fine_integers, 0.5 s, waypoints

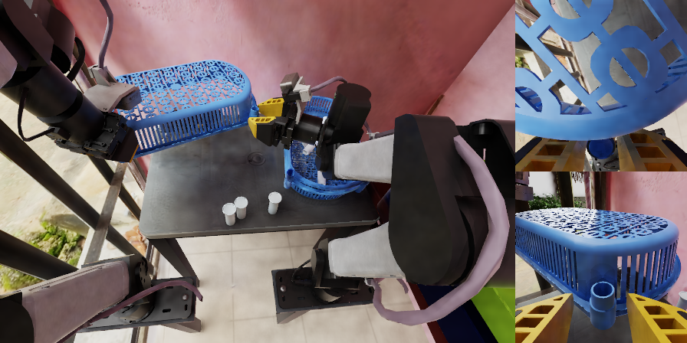R 304 -63 172, 45 89 -2, 89 -45 -1, 42. L 204 193 176, 25 -7 -97, -30 -95 -1, 22. Camera -88 -10 494, 60 -9 -80, -9 -99 5
30398,-6260,17170,-15698,-9571,-15254,4231,20430,19324,17645,30461,-4729,3994,2167

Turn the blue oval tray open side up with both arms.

30659,-6197,17561,-15671,-9537,-15310,4185,20425,19126,17742,30356,-4823,4106,0
